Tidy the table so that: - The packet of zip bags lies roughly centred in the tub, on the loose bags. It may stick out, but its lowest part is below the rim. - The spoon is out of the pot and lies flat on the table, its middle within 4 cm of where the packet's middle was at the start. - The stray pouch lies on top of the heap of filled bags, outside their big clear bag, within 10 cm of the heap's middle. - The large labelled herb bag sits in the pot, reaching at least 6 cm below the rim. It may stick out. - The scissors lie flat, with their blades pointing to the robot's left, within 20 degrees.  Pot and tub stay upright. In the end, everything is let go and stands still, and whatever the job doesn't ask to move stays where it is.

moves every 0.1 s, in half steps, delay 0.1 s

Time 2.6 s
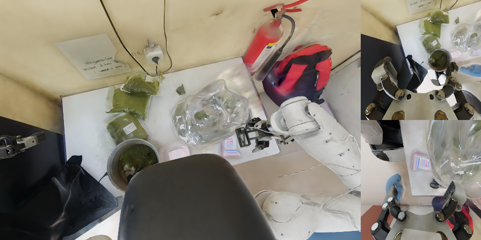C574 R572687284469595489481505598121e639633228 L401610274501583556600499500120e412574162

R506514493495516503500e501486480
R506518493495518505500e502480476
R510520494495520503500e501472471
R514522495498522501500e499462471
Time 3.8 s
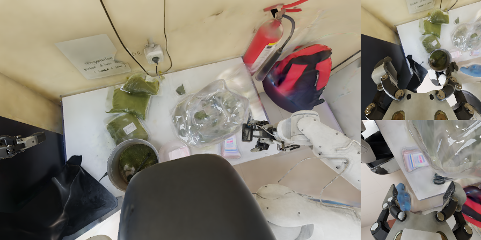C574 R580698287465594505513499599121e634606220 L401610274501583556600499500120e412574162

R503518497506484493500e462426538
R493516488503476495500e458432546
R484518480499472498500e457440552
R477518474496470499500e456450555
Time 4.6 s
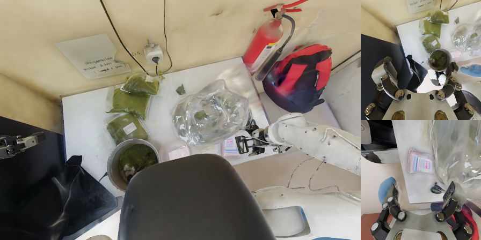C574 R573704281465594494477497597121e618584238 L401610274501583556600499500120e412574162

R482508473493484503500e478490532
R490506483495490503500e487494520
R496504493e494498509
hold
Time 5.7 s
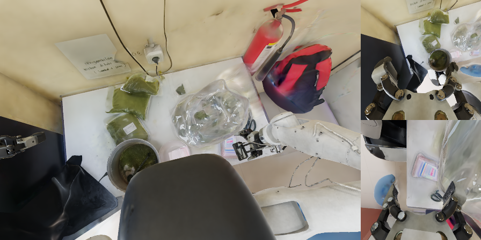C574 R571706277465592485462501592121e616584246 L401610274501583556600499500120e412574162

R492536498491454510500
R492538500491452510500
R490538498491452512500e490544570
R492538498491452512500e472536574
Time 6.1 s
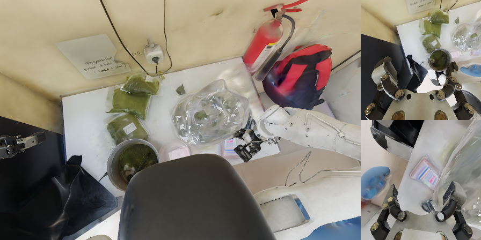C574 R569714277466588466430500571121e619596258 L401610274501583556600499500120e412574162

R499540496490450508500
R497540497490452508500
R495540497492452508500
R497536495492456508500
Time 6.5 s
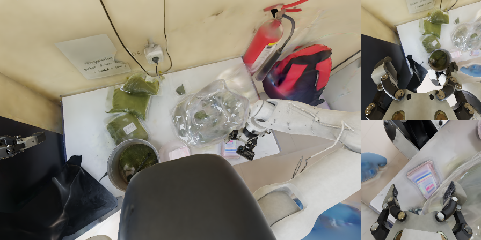C574 R569720277474584452411498545121e613602270 L401610274501583556600499500120e412574162

R497530495492462506500
R499518498495480503500
R500506498
hold
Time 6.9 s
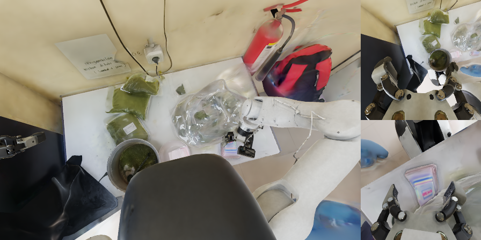C574 R568725276482581444403496525121e606607278 L401610274501583556600499500120e412574162

hold
hold
R501518502
R503536503
R504538501
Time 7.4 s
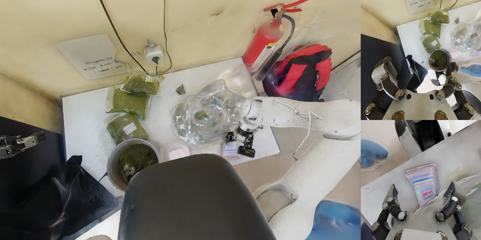C574 R568727276481581444403495525121e606608279 L401610274501583556600499500120e412574162

R501534502500502498500
R500530500
R500528500
R507520496
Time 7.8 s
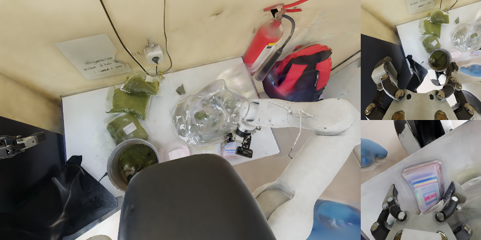C574 R569734277481581444404496526121e605613281 L401610274501583556600499500120e412574162

R519516490
R531510483
R538508478
R520498492
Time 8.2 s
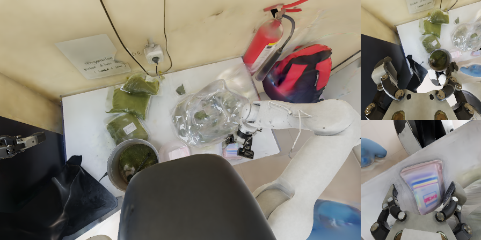C574 R572736275481581444404495526121e606614281 L401610274501583556600499500120e412574162

R499490506
R489484522501504504487
R492482533502506509487
R496490524503506507492
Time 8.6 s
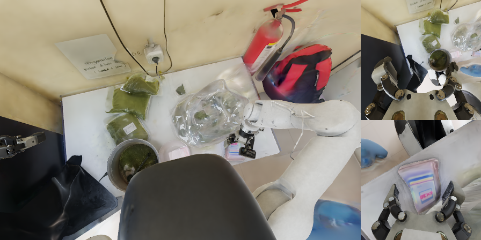C574 R572734277479581444404494527113e607613280 L401610274501583556600499500120e412574162

R498498510
hold
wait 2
R502504500500504500500
R504508499500506502500
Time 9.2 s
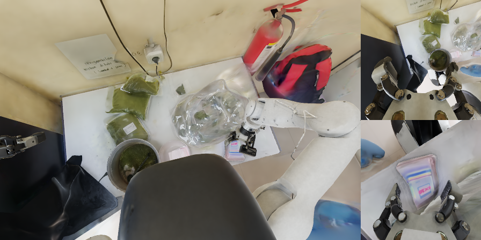C574 R572733279476581446405492530109e608614279 L401610274501583556600499500120e412574162

R504512499
R502514499
R500510498
R500508498
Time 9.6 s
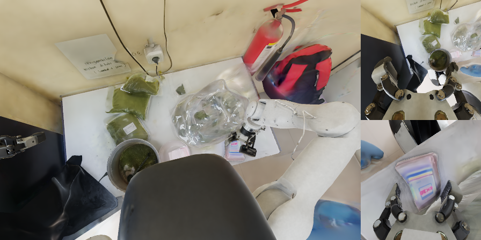C574 R573736279475580446405491531109e608615280 L401610274501583556600499500120e412574162

R500508500
R500510500
R500510500
R500510500
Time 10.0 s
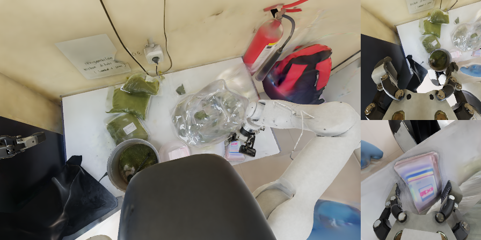C574 R573737279474580446406491532109e608616280 L401610274501583556600499500120e412574162

R500500500500500500495
R500500500500500500494
R500500500500500500495
R500498500
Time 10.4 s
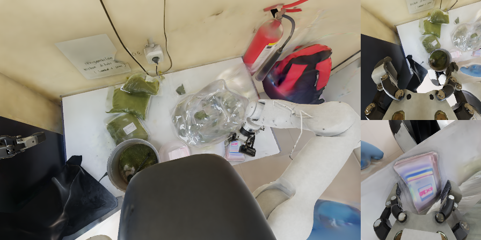C574 R573737279474580445406492532106e608616280 L401610274501583556600499500120e412574162

R500496500
hold
R500496498
R500494498
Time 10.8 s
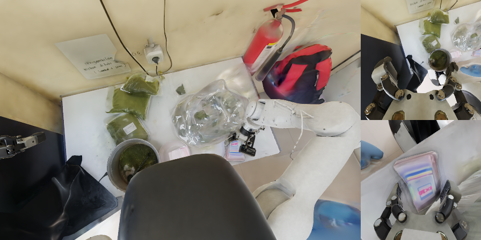C574 R572736279474580446406491532105e608616280 L401610274501583556600499500120e412574162

R500496498500500500460
R501498496500500500460
R501500496498500500460
R503500495498500500460
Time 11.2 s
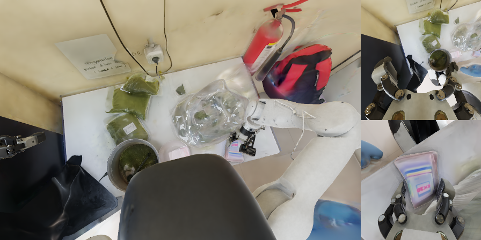C574 R572735280474580446406491532082e608615280 L401610274501583556600499500120e412574162

R503502497500500498460
R503502497500500498460
R503502497500500500460
R503502497
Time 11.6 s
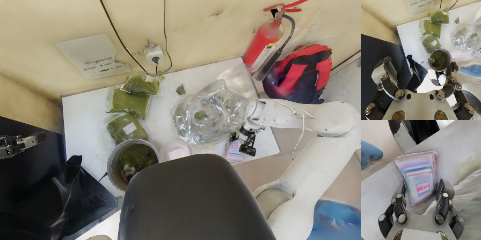C574 R572735279474580446406491532080e608615279 L401610274501583556600499500120e412574162

R503502497
R503502497
R503502497
R503502497
R503502497
R503502497
R503502497
R503488497
R503472497
R504442493498500500460
R504420493500500500460
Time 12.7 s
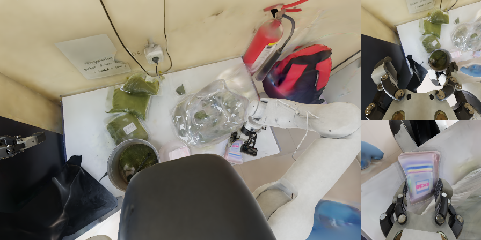C574 R573729278474580445406491532074e610610276 L401610274501583556600499500120e412574162

R474406488502512499460
R446400483503526497460
R407432478505542497490
R382470478508554494490
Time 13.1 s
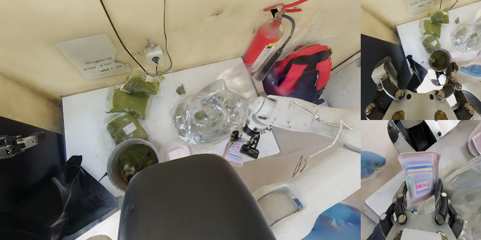C574 R565714276469581451411493545074e613601268 L401610274501583556600499500120e412574162

R371484472507556496490e512496484
R370484469507554497490e489488504
R374488466506554493490
R375490462504552493490
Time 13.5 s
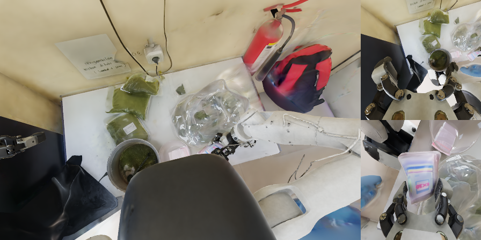C574 R535710273453585477444492583073e612598267 L401610274501583556600499500120e412574162

R376492467503540486490
R377496473505530481490
R376500485508512475490
R379506492507498469490
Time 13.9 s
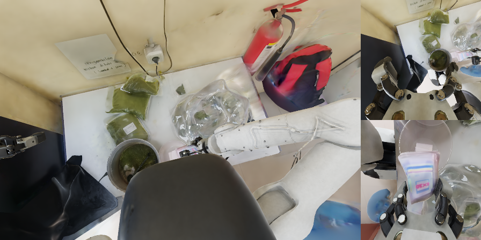C574 R514709271459591492467493594073e595596278 L401610274501583556600499500120e412574162

R413528502507496477490
R451548499505496489490
R489560495500498492490
R497556495499498494490
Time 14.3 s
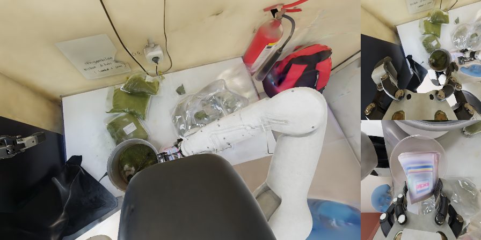C574 R499717271473596496465494594073e569598286 L401610274501583556600499500120e412574162

R501534496
R500510498
R500500498500500500519
R500500498500500500519
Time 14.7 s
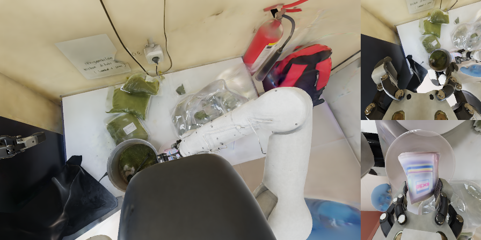C574 R499721271474597496465495594074e565601288 L401610274501583556600499500120e412574162

R500500498500500500516
hold
hold
hold
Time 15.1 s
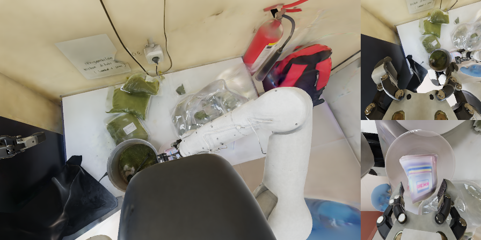C574 R499721271474597496465495594091e566601288 L401610274501583556600499500120e412574162

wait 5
R500474500
R500448500
R489412502
R482390498
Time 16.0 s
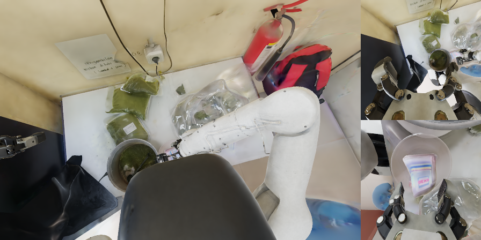C574 R499714270475597495465496594091e568597285 L401610274501583556600499500120e412574162

R445398487501490504492
R419416477499480504492
R396454469497472505481
R385482465497468505485
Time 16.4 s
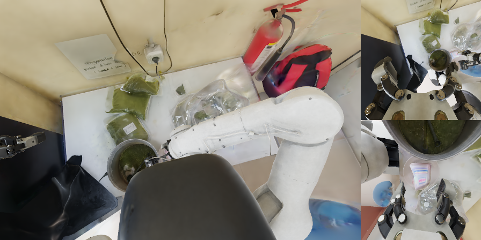C574 R485695265474596490454497589079e563590280 L401610274501583556600499500120e412574162

R382498458493466504478
R381498458493466504485
R380500459493466504478e396534486
R381504458493466504485e397542482
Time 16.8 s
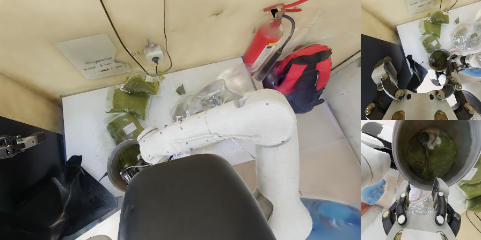C574 R464695257475595480436499577055e547594280 L401610274501583556600499500120e412574162

R406542470495476505485
R431576478495484503491
R472584489498492500495
R491574496e482566516
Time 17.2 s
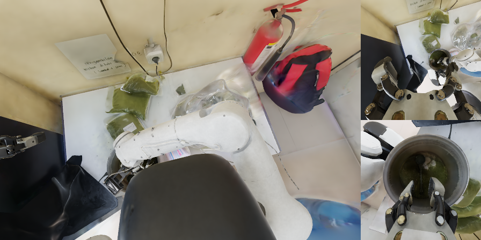C574 R447704251477593473424500565037e530605278 L401610274501583556600499500120e412574162

R502542500e498544516
R500514498
R497500503
R499500504
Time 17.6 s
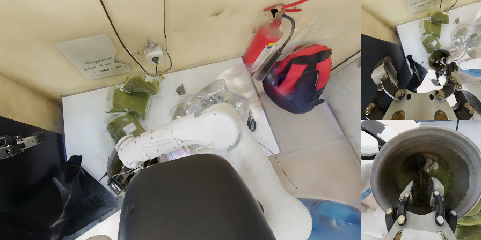C574 R447712251477593473424500565037e528612280 L401610274501583556600499500120e412574162

hold
R499498504
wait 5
R502530499
R503558495
R506576491499498498500
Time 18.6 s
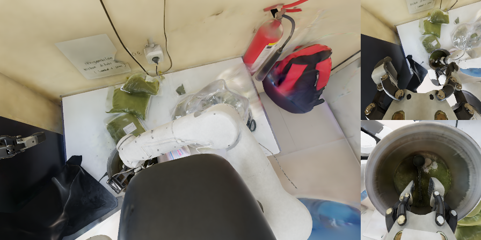C574 R447715252476593473424499565036e528614280 L401610274501583556600499500120e412574162

R507576489e487556503
R504560493e491546504
R502544492
R499522496
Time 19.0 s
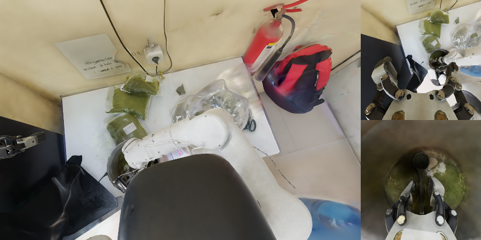C574 R448729250477593472423500564036e525623281 L401610274501583556600499500120e412574162

R500508498
R498500500500500502464
R499500498500500502464
R500502498500500500478
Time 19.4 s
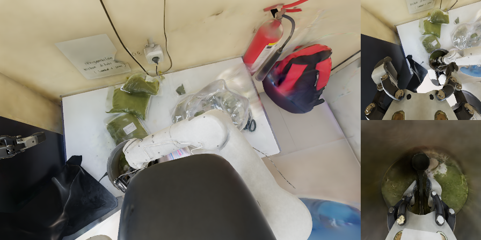C574 R448730250477593472423500564019e525625281 L401610274501583556600499500120e412574162

R502502499498500500486
R500500498498500500486
R500500500500500500486
hold
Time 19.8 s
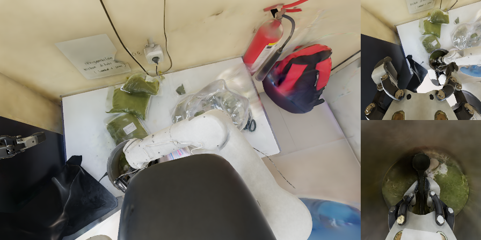C574 R448730250477593472423500564015e526623281 L401610274501583556600499500120e412574162

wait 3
R500466500500510500490
R500432500498518501490
R496394501497526505490
R497376503499532506490
R510368502497532505490
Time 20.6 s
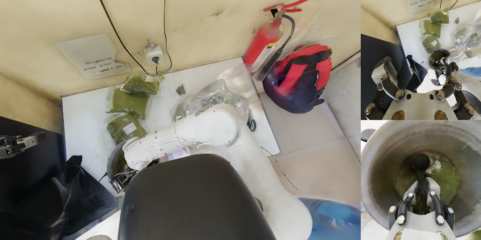C574 R448712250471592475437501578015e533614283 L401610274501583556600499500120e412574162

R522372503495532505490
R566418509490528508490
R606460513487522511490
R630490514484518508490
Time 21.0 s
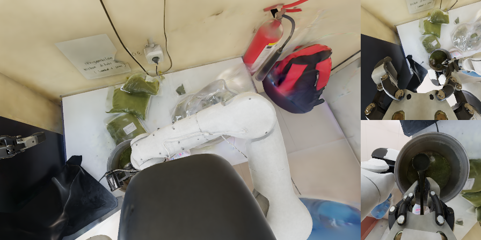C574 R456695251462589477453503588015e548603285 L401610274501583556600499500120e412574162

R630496514484516508490e650484507
R631502519486518509490e652490491
R631504520488516509490
R628510522488514507490
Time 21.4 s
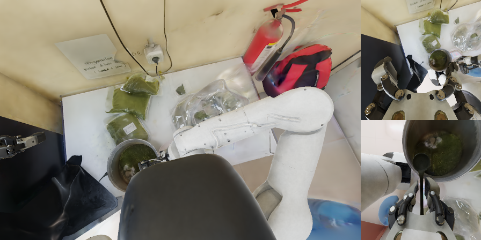C574 R486694256452583473464510593015e583603285 L401610274501583556600499500120e412574162

R626514525490512506490
R622520531495508505490
R619526536497506503490e629538422
R616532542e613544414
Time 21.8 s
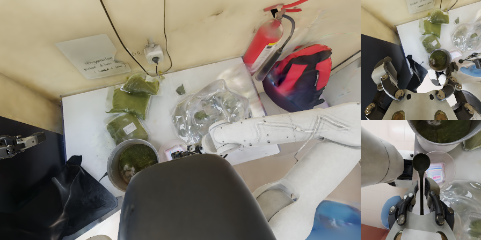C574 R512699262448581471467512594015e612610273 L401610274501583556600499500120e412574162

R613536545501502502490
R611538551
R609536550503504503490
R609536552507510504490
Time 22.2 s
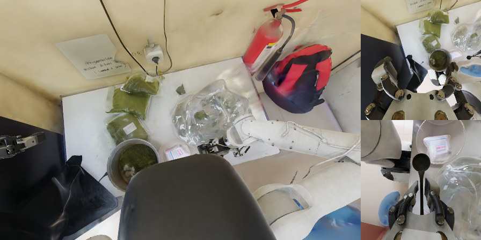C574 R537707270449581472465511593015e631625254 L401610274501583556600499500120e412574162

R603536551509514506490e537620367
R583560548513510513490e517508428
R600598538516500510490e512468460
R585624516507490506490e503472507
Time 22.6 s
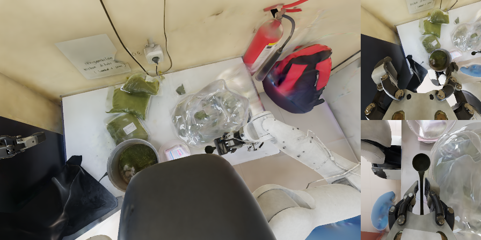C574 R547712279443580481470501595015e637641239 L401610274501583556600499500120e412574162

R563630496497482503490e489474557
R532600487492486500490
R513564487493496496490
R503528495
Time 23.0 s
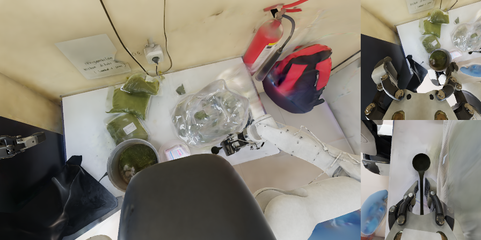C574 R556733280443579477463500593015e636637245 L401610274501583556600499500120e412574162

R503510497
R500502500500500500520
R500500500500500500520
R500500500500500500515
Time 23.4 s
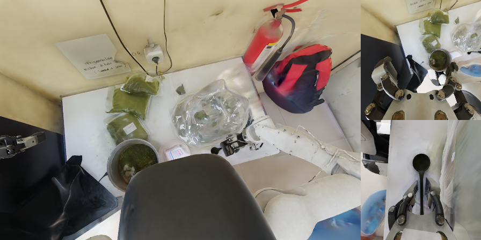C574 R556734279443579477463501593024e635637247 L401610274501583556600499500120e412574162

hold
hold
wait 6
R510474500
R519450498
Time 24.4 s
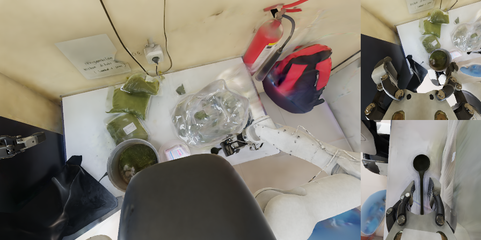C574 R557734279443579476463501593033e636637245 L401610274501583556600499500120e412574162

R530442513500522498500
R538444523500542498500
R541466526499552496507
R540490524497556493507
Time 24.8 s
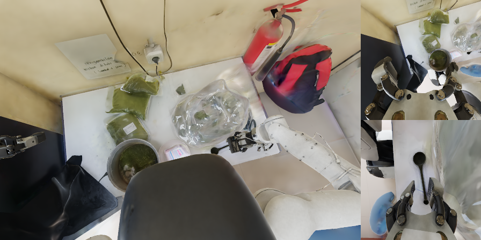C574 R563723282441580487482502598035e638639230 L401610274501583556600499500120e412574162

R536498521495558495508
R536500523495558495505e495528427
R536500523495556495506e490538430
R529496527499556498500
